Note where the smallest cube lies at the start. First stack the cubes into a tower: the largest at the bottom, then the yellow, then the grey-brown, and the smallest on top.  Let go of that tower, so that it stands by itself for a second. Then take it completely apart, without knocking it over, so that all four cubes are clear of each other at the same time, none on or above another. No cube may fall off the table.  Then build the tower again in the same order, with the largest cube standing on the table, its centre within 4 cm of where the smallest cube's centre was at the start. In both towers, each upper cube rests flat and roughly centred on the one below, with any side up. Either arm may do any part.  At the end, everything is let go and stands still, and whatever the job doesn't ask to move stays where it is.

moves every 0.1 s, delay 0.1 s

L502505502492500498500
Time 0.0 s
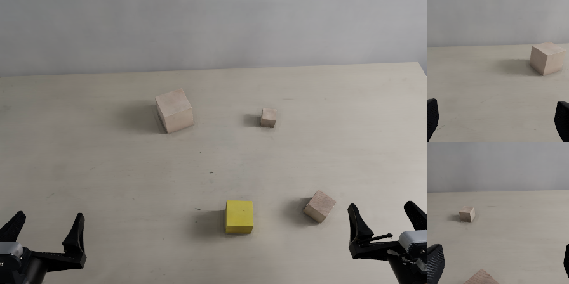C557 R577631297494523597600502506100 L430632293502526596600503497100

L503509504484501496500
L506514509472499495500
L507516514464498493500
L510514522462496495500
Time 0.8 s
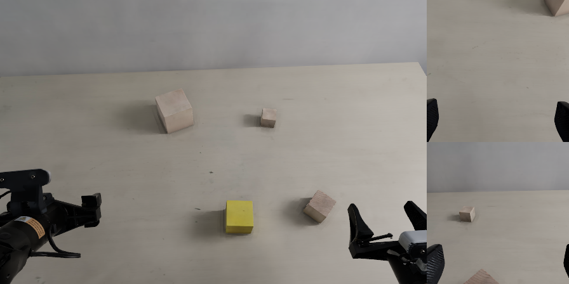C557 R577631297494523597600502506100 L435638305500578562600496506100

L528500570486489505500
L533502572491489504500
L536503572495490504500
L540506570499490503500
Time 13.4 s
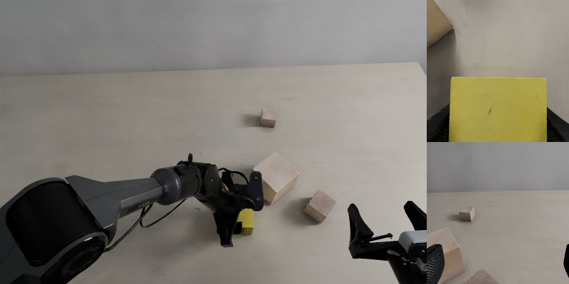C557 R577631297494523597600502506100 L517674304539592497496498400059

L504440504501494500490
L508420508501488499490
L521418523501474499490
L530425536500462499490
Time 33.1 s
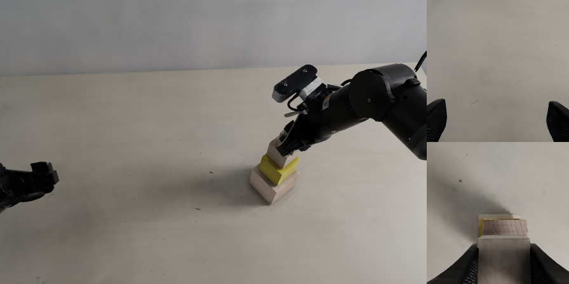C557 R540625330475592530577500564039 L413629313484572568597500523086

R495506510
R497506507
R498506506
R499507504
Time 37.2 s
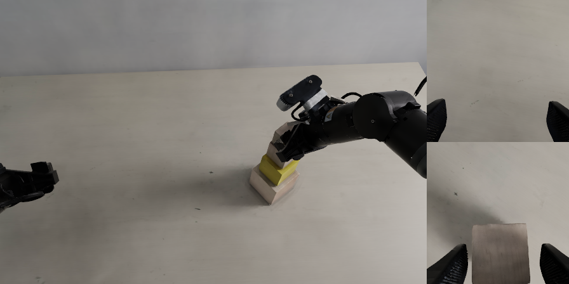C557 R540629332469587539578500562047 L413629313484572568597500523086

R496501504500500500460
R497501504501500500462
R497501503501500500462
R497501503500500500462
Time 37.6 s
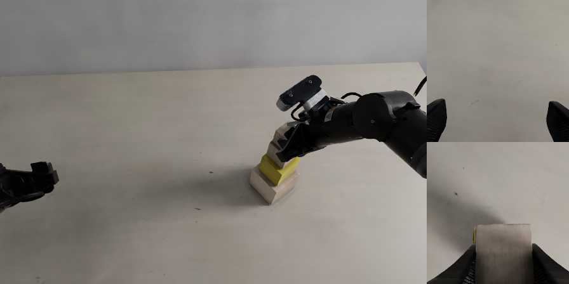C557 R540629332468587539578500563039 L413629313484572568597500523086

R494488505
R493474507
R474475520
R456483531
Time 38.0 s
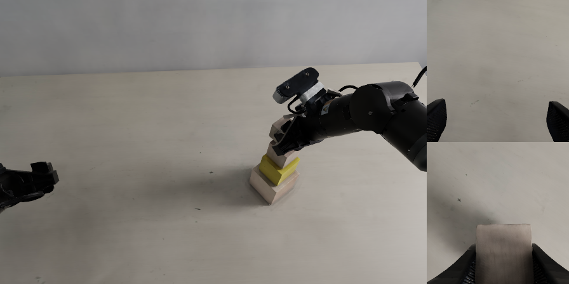C557 R537625334468586539578501562039 L413629313484572568597500523086

R446509538500501500490
R446530539
R450546538500503500490
R453551538502503500490
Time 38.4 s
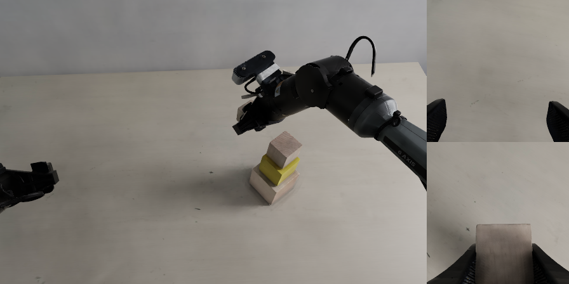C557 R520630345468587538578502562039 L413629313484572568597500523086

R457555535503503500490
R459557534503502501490
R463560531503502501490
R467562529503502501490
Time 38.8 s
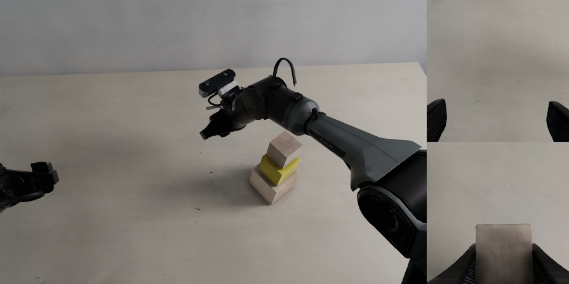C557 R505652356470588538580501560039 L413629313484572568597500523086

R476553521503501501490
R483543516503501501490
R491520511503500501490
R495503508504500501490
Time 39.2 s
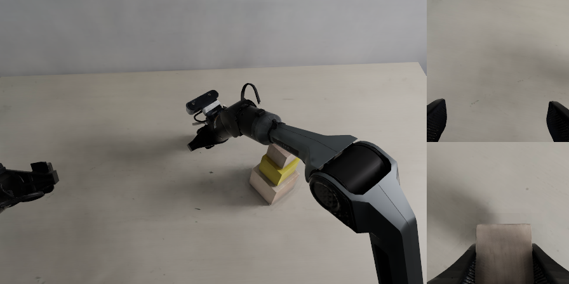C557 R498674361472588538581501558039 L413629313484572568597500523086

R497493506504500501490
R497491505503500501490
R498491504
R498492504
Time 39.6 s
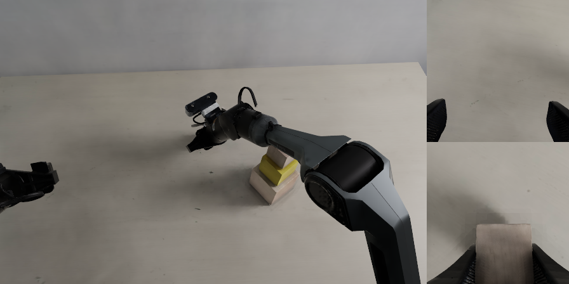C557 R498674361472587539582501558039 L413629313484572568597500523086

R498493503
R499495502
R500496501
R500497500
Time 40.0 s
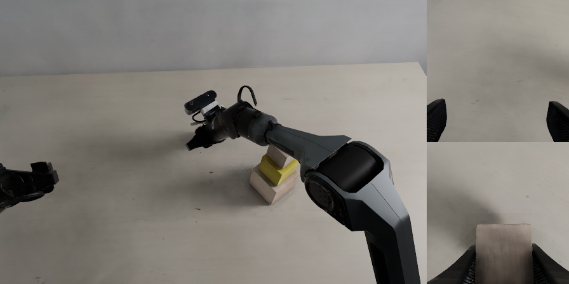C557 R498673362471587540581500558039 L413629313484572568597500523086

R500498500
R500498500
R500498500
hold
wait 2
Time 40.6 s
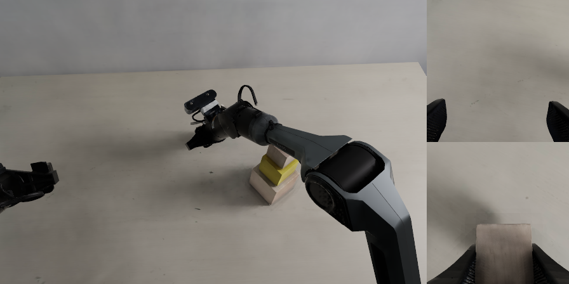C557 R497673362471587541581500558039 L413629313484572568597500523086

hold
R501505498
R503511496
R503514496
R503517496
R502515497
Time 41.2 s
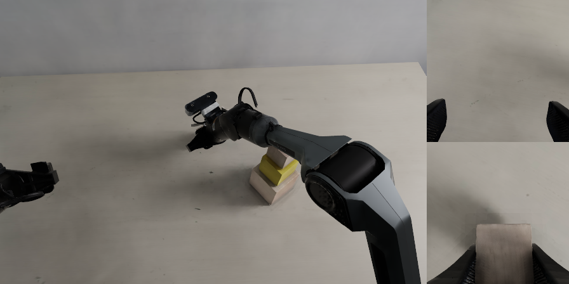C557 R498674362471586541581500558039 L413629313484572568597500523086

R501515498
R502514497499500500528
R502514497499500499528
R502513497498500499523
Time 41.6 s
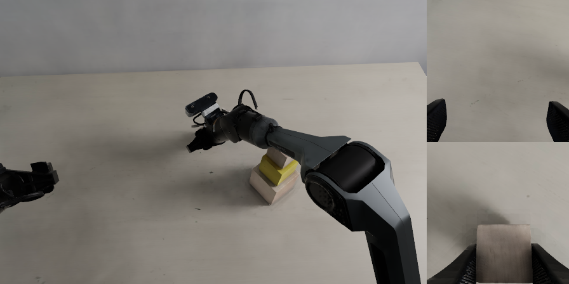C557 R498674362470586542581500558052 L413629313484572568597500523086

R503513496498500499505
R503513496
R503513496
R502512497
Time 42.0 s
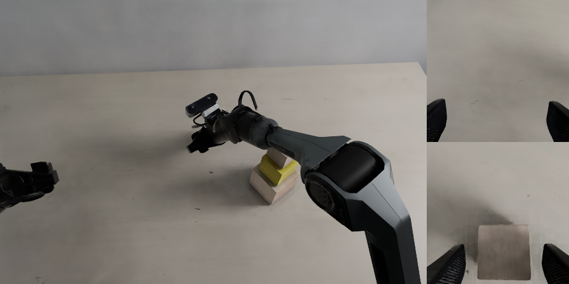C557 R498675362470586542581500558065 L413629313484572568597500523086

R505493493
R507475490
R512447484
R516424480
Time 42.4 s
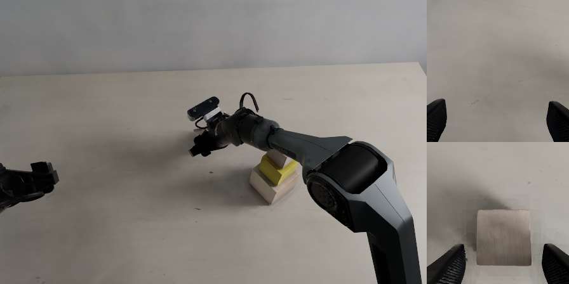C557 R500672359471587540581500558065 L413629313484572568597500523086

R524416475
R530418472500499500500
R540428466499498500505
R549436464498498499505
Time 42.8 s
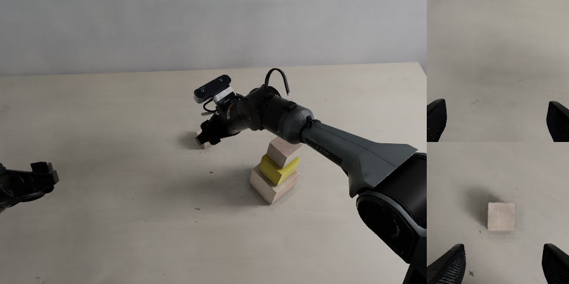C557 R507644351470586541580499560067 L413629313484572568597500523086

R558445460498499499508
R561451457499499500506
R565463453499499500508
R568472451499498500506
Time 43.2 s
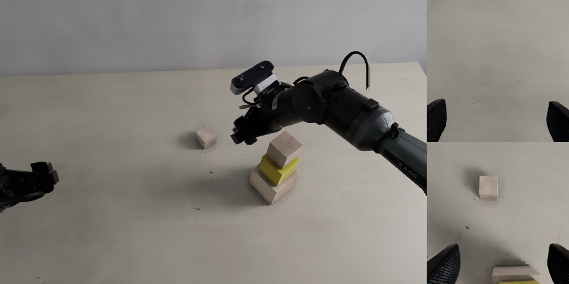C557 R524629340469586541579499561075 L413629313484572568597500523086

R553493463
R536510476
R517512488
R507506495
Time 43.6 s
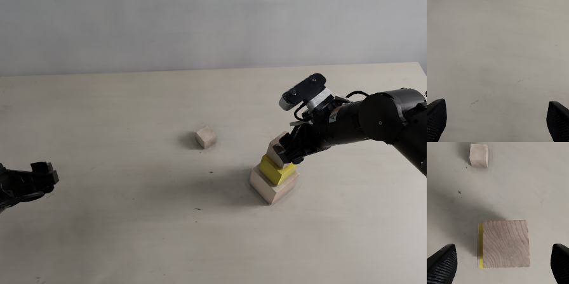C557 R541627328469587538578500562079 L413629313484572568597500523086

R502497500
R501494501
R501494500
R501495500
